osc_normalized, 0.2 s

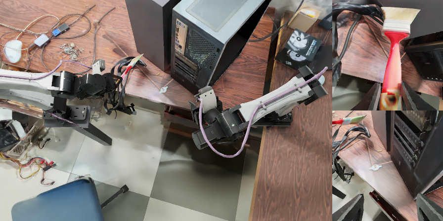R -5 -117 222, 77 39 -51, 46 -89 0, 55. L 107 207 159, 56 -54 -63, 5 -74 67, 20. Camera -287 -6 979, 30 1 -95, 1 -100 -1

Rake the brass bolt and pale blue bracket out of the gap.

[0.039, 0.098, -0.092, 0.011, 0.037, -0.047, -0.24, 0.119, 0.137, -0.011, 0.230, -0.158, -0.051, 1.00]
